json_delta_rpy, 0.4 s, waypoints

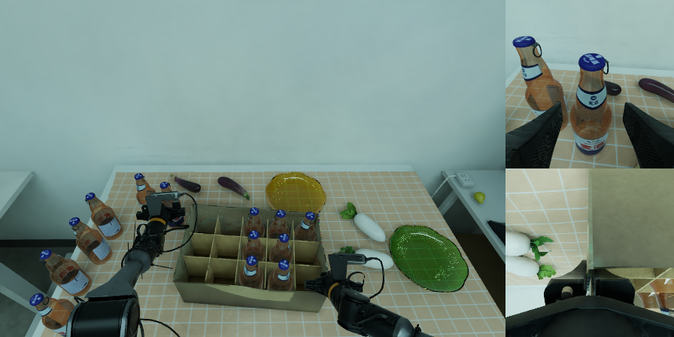R 270 -159 148, 63 -4 -77, 6 100 0, 4. L 509 339 183, 92 10 -37, 11 -99 0, 64. Camera -51 59 905, 70 -1 -71, -1 -100 1

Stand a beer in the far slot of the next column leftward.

{"right": {"position": {"x": 0.3, "y": 0.2, "z": 0.1}, "rotation": {"roll": 0.1, "pitch": 0.0, "yaw": 0.0}, "grip": 0.00}, "left": {"position": {"x": 1.5, "y": 2.0, "z": 3.2}, "rotation": {"roll": 0.1, "pitch": -0.2, "yaw": 0.0}}}
